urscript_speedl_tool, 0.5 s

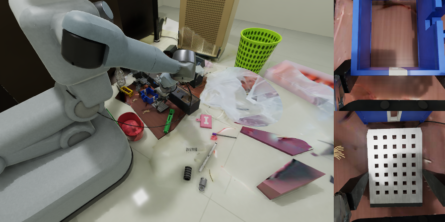R -49 875 861, -17 97 18, 72 -1 70, 82. L -167 875 988, 36 84 -40, -73 -1 -68, 88. Camera 893, 0 74 68, 100 0 0

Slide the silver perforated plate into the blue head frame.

speedl(in_tool([-0.001, -0.005, 0.001, -0.09, -0.01, 0.22]), a=5) # right
rq_move(114) # right
speedl(in_tool([0.000, 0.000, 0.000, 0.00, 0.00, 0.00]), a=5) # left
rq_move(136) # left
